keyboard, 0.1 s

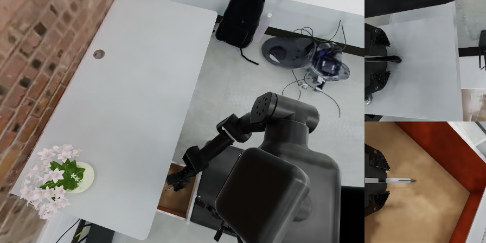R -50 1174 -75, -41 83 -38, -39 22 90, 8. L 90 1149 -159, -84 35 42, -31 -94 16, 9. Camera 778, 0 96 29, 100 0 0

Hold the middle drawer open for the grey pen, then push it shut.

R> x8 L> x9
